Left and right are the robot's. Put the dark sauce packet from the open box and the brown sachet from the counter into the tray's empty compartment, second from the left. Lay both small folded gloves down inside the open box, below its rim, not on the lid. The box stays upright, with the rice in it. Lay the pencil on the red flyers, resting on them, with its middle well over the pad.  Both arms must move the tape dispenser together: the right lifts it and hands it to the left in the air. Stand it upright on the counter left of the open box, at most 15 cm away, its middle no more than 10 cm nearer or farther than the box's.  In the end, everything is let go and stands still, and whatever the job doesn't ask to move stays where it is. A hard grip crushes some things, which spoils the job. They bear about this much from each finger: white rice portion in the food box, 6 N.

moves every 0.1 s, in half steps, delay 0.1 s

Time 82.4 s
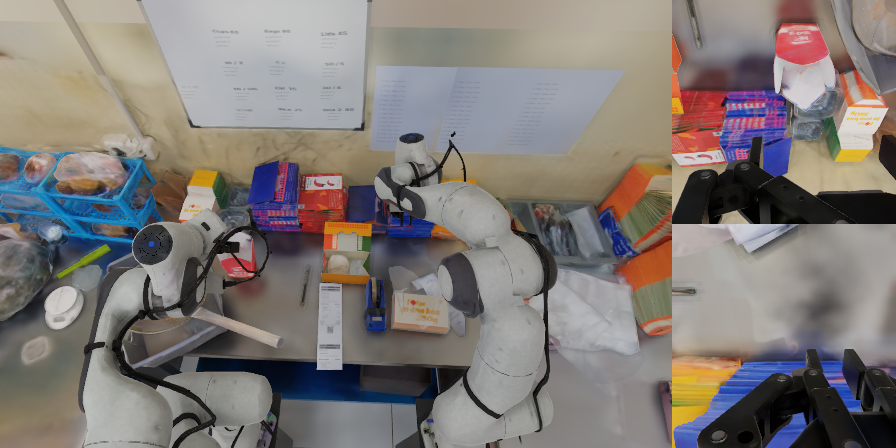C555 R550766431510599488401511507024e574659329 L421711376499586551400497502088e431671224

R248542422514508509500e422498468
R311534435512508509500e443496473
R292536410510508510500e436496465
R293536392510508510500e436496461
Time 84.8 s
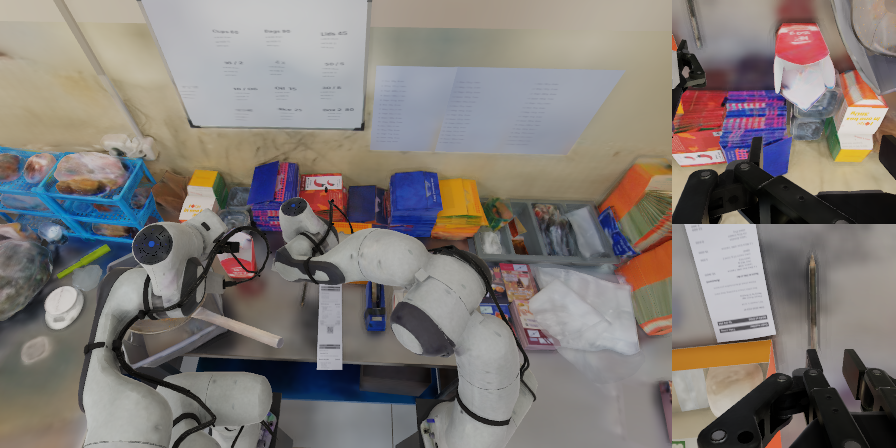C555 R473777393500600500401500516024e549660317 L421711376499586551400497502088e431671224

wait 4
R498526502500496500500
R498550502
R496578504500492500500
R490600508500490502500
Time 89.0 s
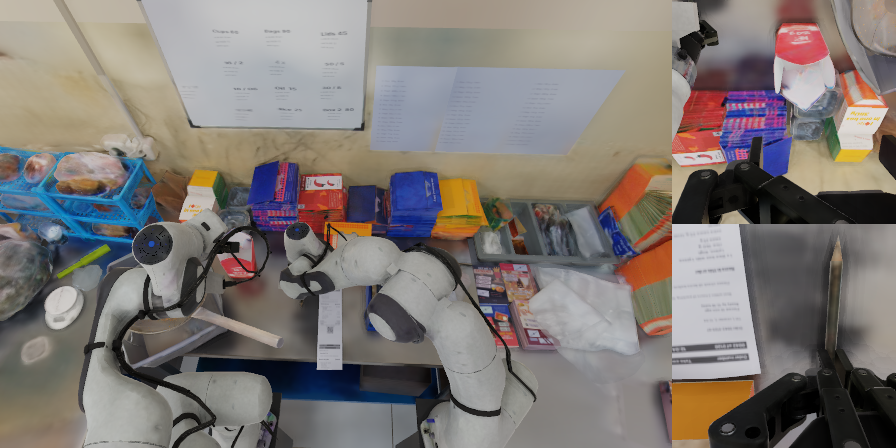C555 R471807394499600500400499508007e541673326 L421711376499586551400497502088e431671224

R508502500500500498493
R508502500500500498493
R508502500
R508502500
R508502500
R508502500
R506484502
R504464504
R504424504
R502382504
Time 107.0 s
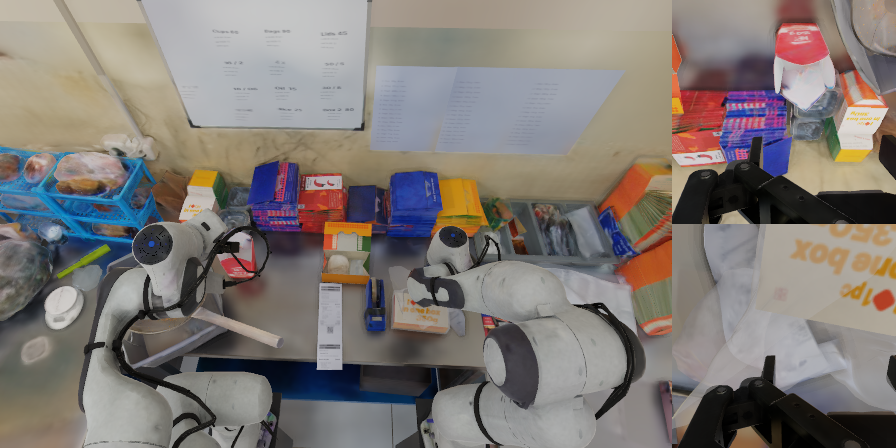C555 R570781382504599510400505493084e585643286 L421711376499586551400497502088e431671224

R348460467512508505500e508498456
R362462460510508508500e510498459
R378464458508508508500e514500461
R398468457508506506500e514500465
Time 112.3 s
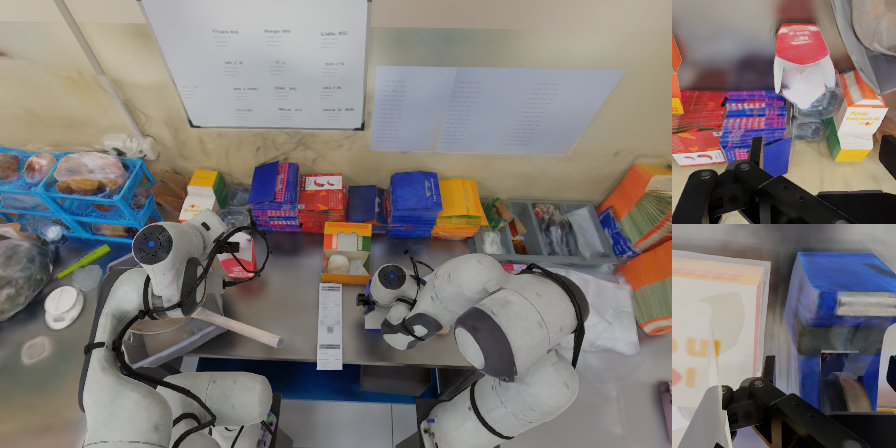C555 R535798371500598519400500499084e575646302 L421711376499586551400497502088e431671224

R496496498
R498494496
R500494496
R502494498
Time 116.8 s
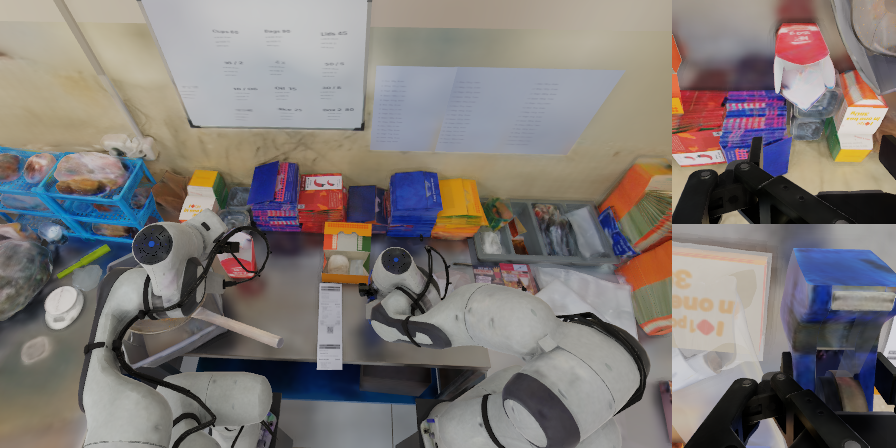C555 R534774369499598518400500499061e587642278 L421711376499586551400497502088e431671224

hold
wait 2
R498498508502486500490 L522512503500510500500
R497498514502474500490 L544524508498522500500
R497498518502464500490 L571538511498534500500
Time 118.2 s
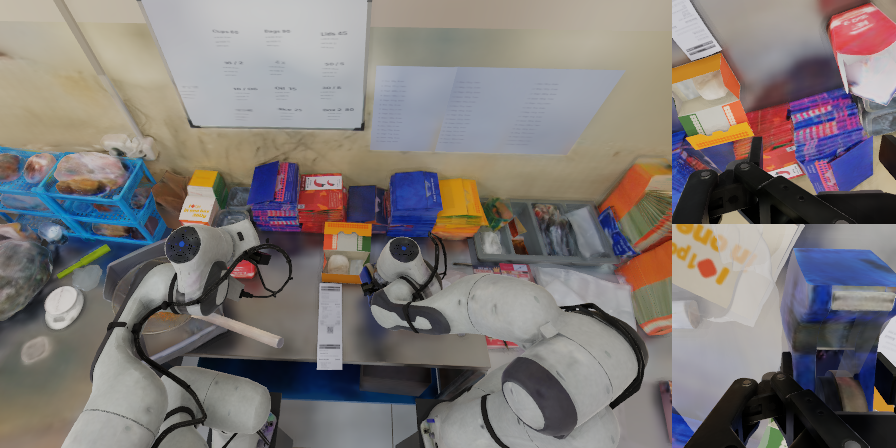C555 R533773374493599516409500458061e588643283 L445723379516587546408495540088e416666231

R491500520502466502490 L583546516496540498500
R491500520502464502490 L587548518496540498500
R491500518502468502490 L579544516498538498500
R493498520502466502490 L581548518496538498500
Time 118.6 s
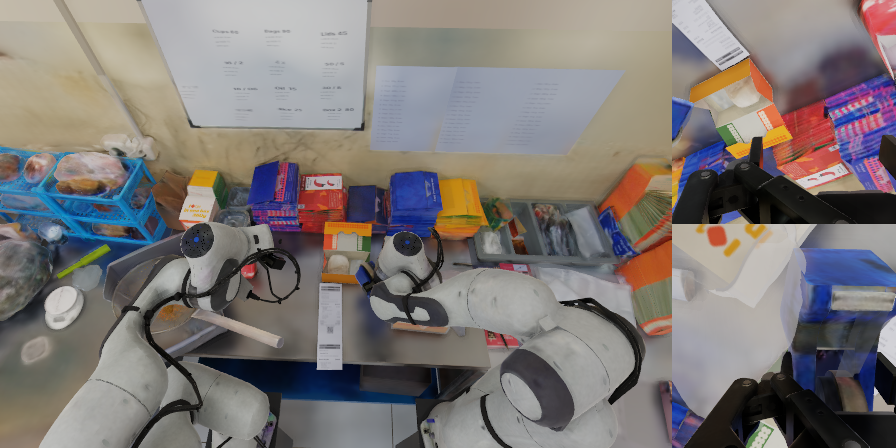C555 R533773377489598514419499442061e588643285 L456729381524588541418496556088e410661239

R493498520502464500490 L585550518496540498500
R493498518502468500490 L577544516496538498500
R493498518502468500490 L581544518496538498500
R493498516500466500490 L585544522496540500500
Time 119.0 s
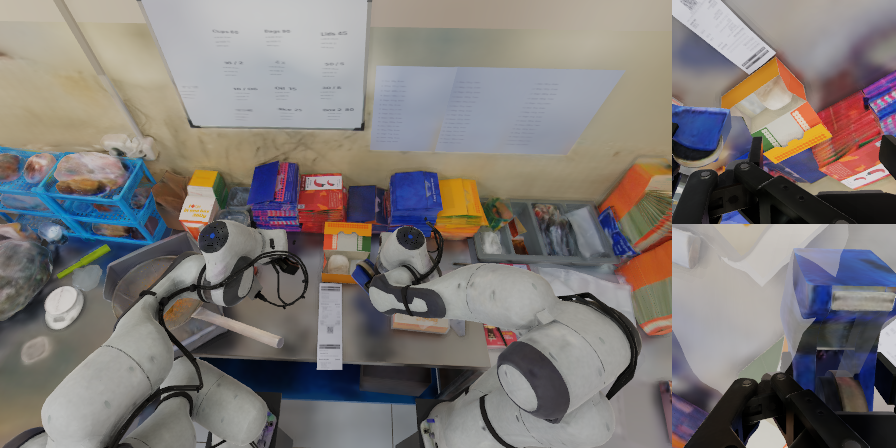C555 R532773380486598513430500429061e587643288 L467736382531589535429497571088e407656250

R495498514500468500490 L577538522498536500500
R495498514500466500490 L581540524496538500500
R495498516500464500490 L585544526496540500500
R495498514498468500490 L577540524496536500500
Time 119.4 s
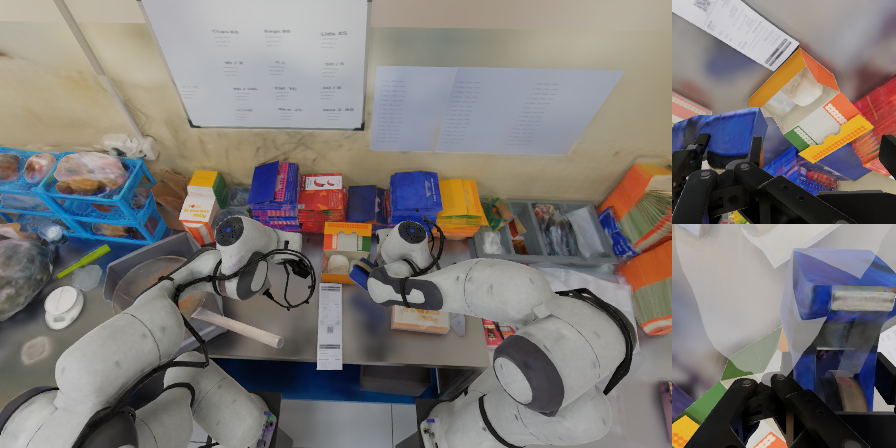C555 R532773382484598511444500417061e586643290 L478741383537589527444498583088e406651263

R497498516498466498490 L581544526498538502500
R495498518500464498490 L583546526498538502500
R495498516500468500490 L575542525498536502500
R495500516500468500490 L577542526498536502500
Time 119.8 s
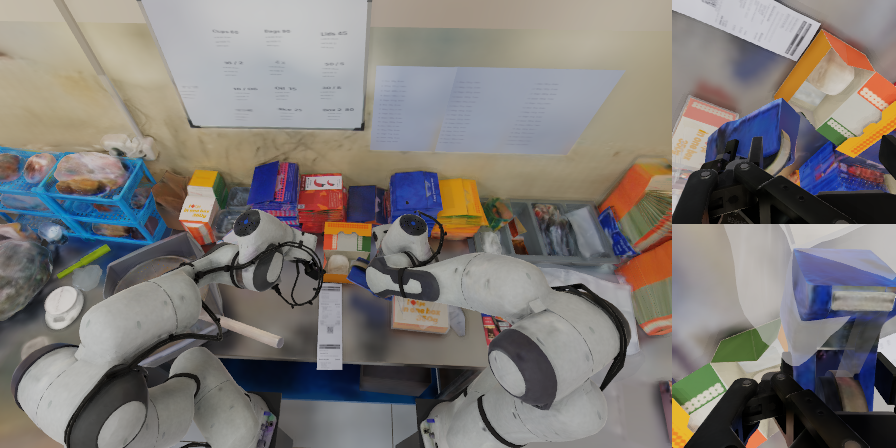C555 R531772384482598508460500408061e585643292 L490747384541589519461499592088e409647277

R497500514498470500490 L573542527498534502500
R497500512498472498490 L569538525500532502500
R498500510498478498490 L555532523500524502500
R497498512498476498490 L545528522500520502500
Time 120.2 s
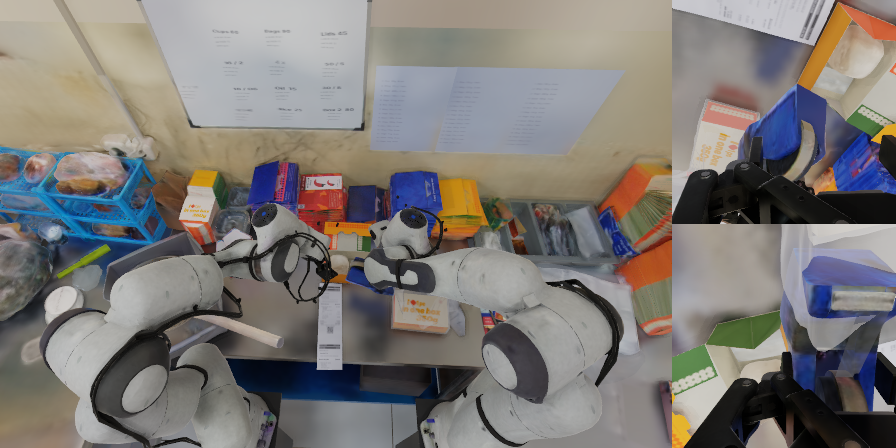C555 R531772386482598505474500403061e583644294 L499752386543589510476500597088e414645288

R497498512498474500490 L537522520500518502500
R499498512498474500490 L533520516500516502500
R501500512500478500490 L529518513500514502500
R501500512500474500490 L520512509500510502500
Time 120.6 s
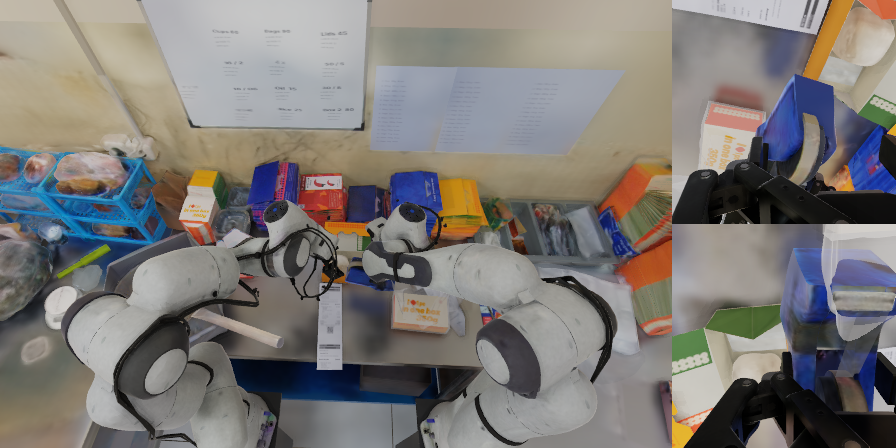C555 R530772388481598503488500401061e582644296 L504755388543590508483500599088e420644294

R499500514498468500490 L512508507498508500500
R499500512498470500490 L508506506
R499498516498468498490 L504504504
R499500518498466498490 L504504502
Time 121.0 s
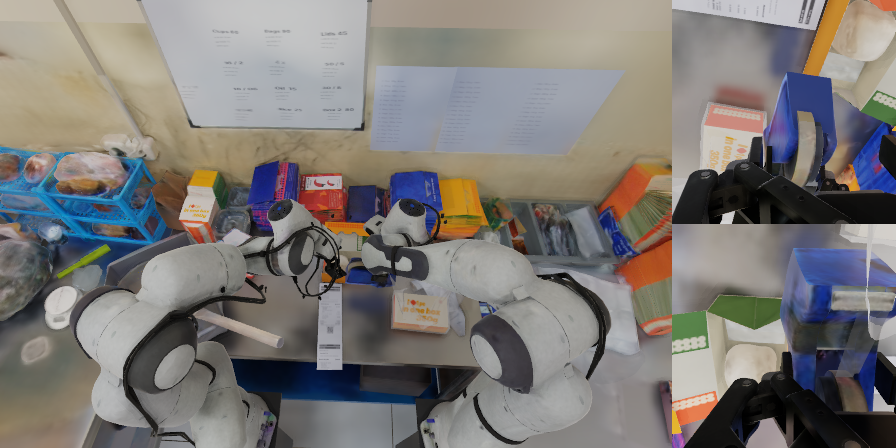C555 R530771390481598500504501400061e580644298 L505756388543590507485499599088e422644295

R499500512498476498490 L506504502
R498502508498488498490 L506504502
R502502504 L504504502
hold
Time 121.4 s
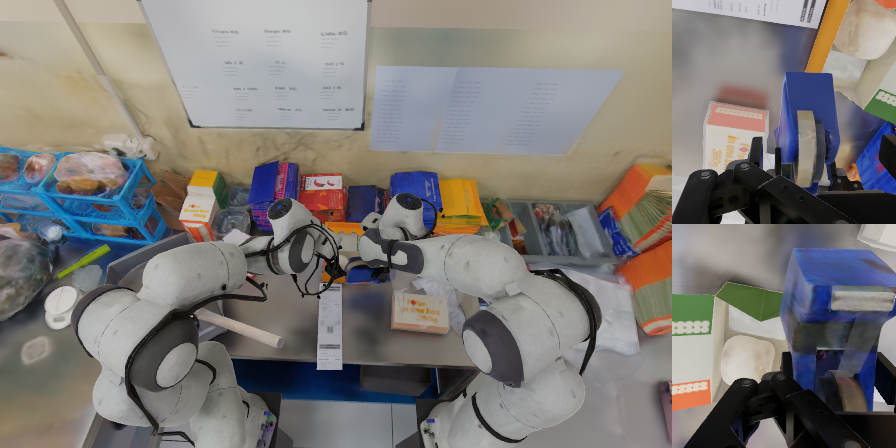C555 R529771392482598498514501401061e578645299 L506756388544590506486500599088e422644296

R504500496
R504500496
R504500498
hold
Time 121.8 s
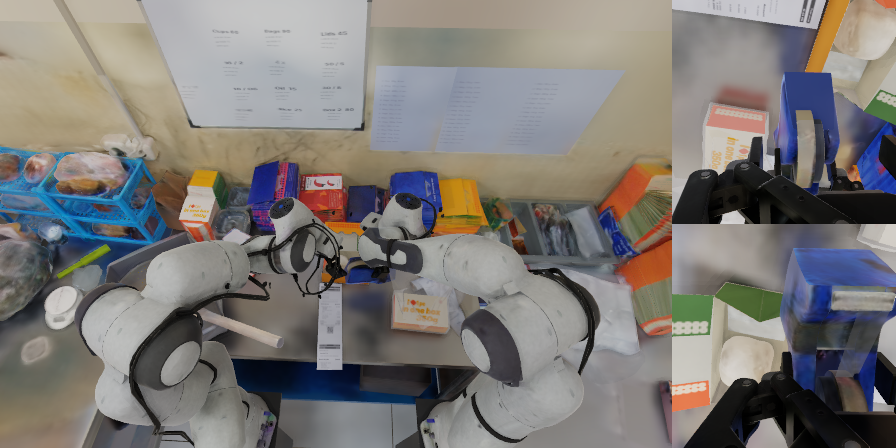C555 R530772392482598497514500401061e578645300 L506756389543590506486500599088e423644296

hold
hold
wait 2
L512508501
L524520503
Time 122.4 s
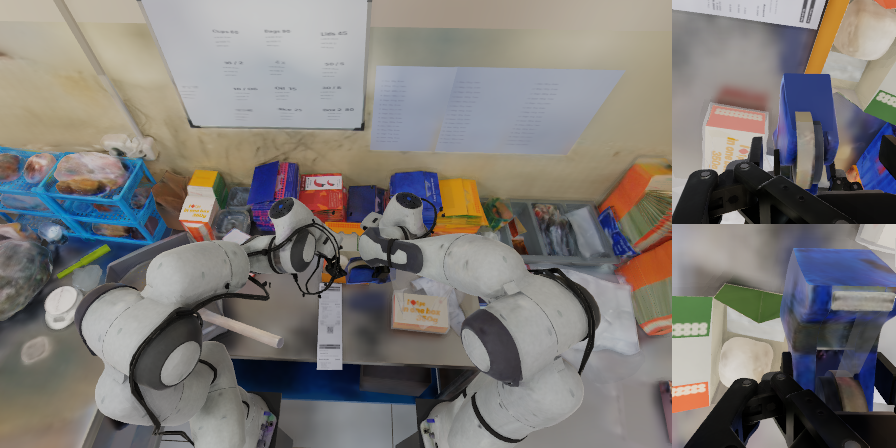C555 R530771392482598497514500401061e578645300 L506756389544590506486501599088e424644297

L538534506502502502500
L549546512
L551552520504502506500
L547552524504500506500
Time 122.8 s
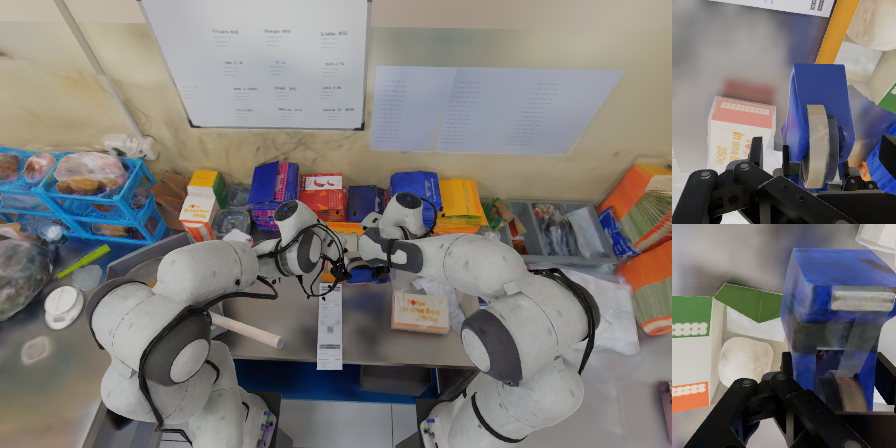C555 R530771392482598497514500401061e578645300 L512760387546589503488503599088e430644299

L537546526506500506500
L527540527506500506500
L519532525506500506500
L513526521506498504500
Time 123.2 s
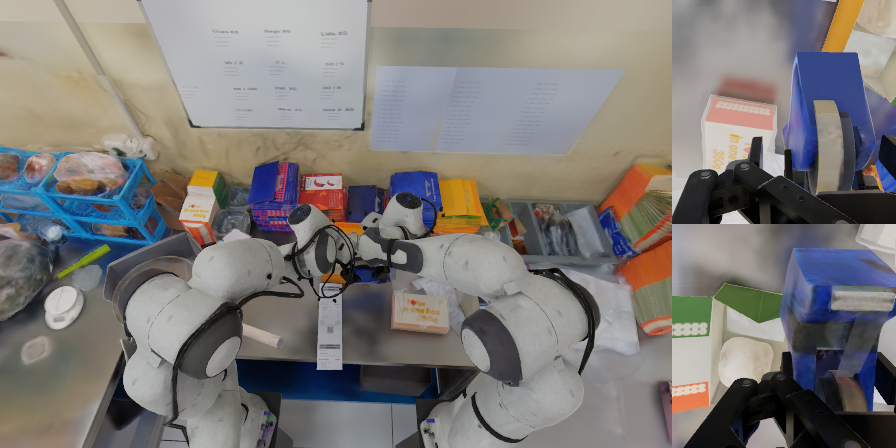C555 R530771392482598497514500401061e578645300 L518766388545589503490502599088e440644302

L511520520504498504500
L509520516504498504500
L509520514504498504500
L511522512
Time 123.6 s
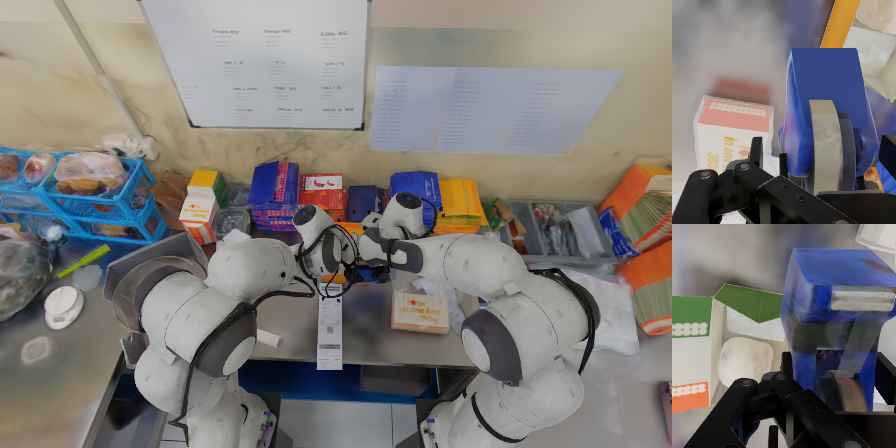C555 R530771392482598497514500401061e578645300 L520768390545589503489502599088e445645303

L506518510
L502514510
L500510510
L500508508
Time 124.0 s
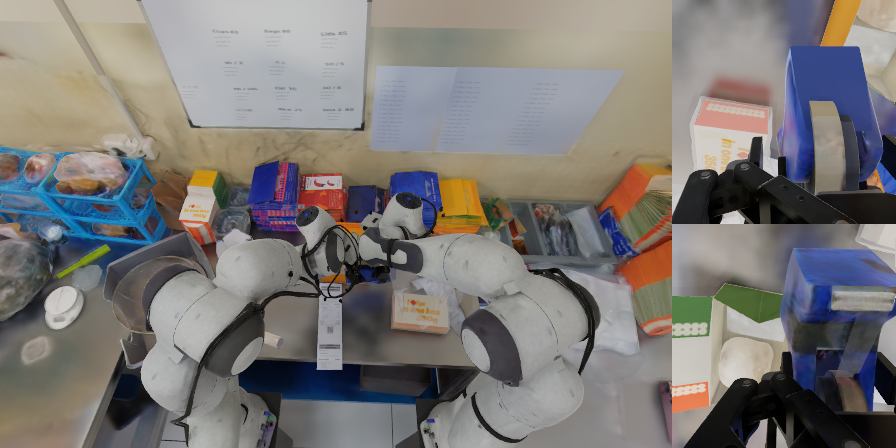C555 R530771392482598497514500401061e578645300 L521769390544590503489502599088e447645303

L498506506
L498506506
L498506506
L498504504
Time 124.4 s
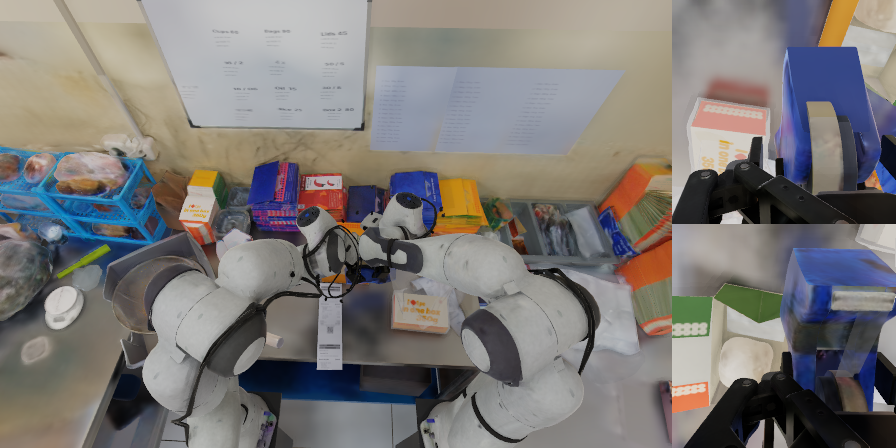C555 R530771392482598497514500401061e578645300 L521770391543590504489501599088e448646303

hold
hold
hold
hold
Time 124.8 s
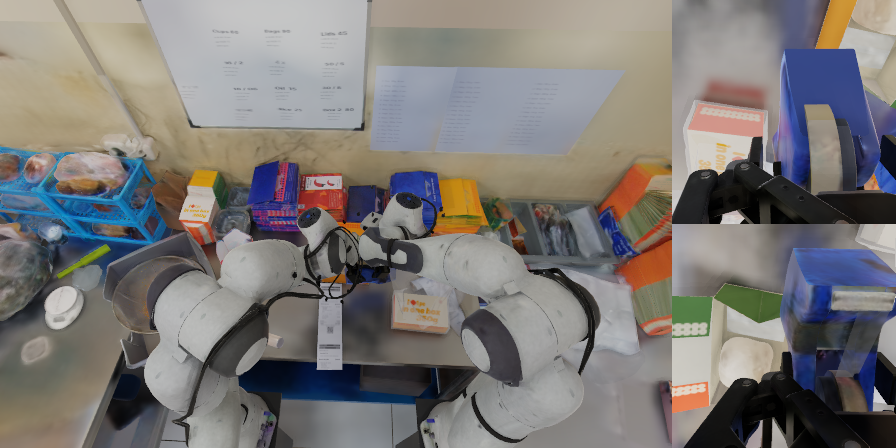C555 R530771392482598497514500401061e578645300 L521770391543590505489500599088e448646303

L500498500500500500460
L500498500500500500460
L500498500500500500460
L500498500500500500460
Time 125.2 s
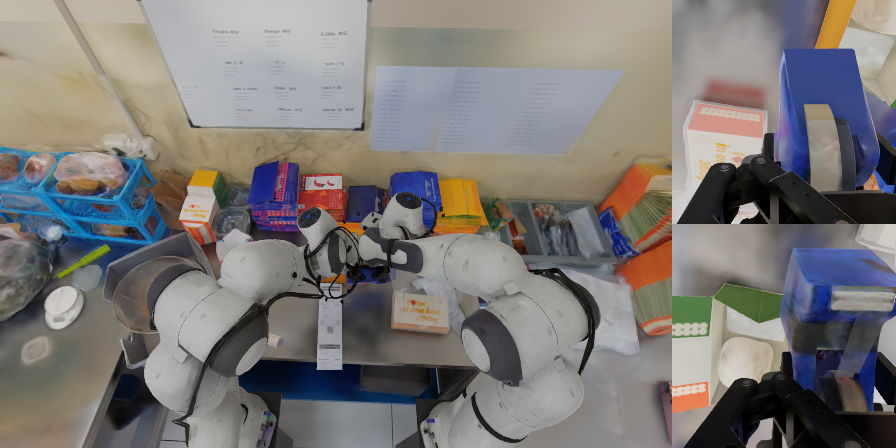C555 R530771392482598497514500401061e578645300 L521770391543590505489500599058e448646303

L498498498500500500460
L498498498500500500460
L498498498500500500460
L498498498
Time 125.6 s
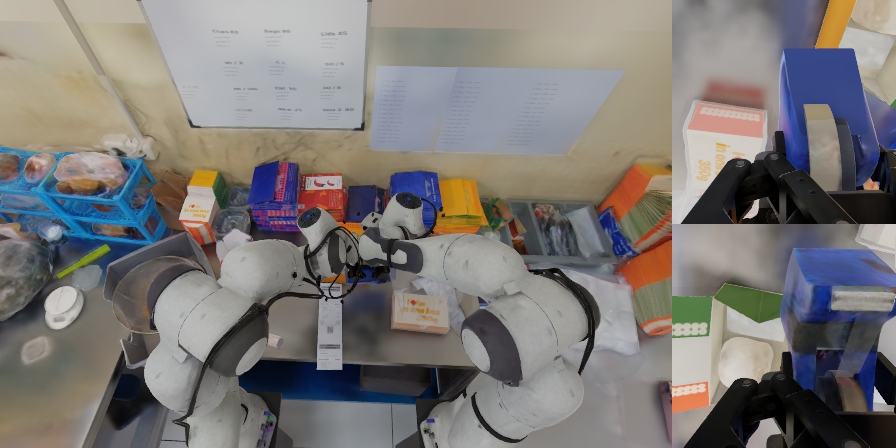C555 R530772392482598497514500401061e578645300 L521770391543590505489500599058e448646303

L498498498
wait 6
R500500500500500500525
R500500500500500500525
R500500500500500500525
R500502498500500500520
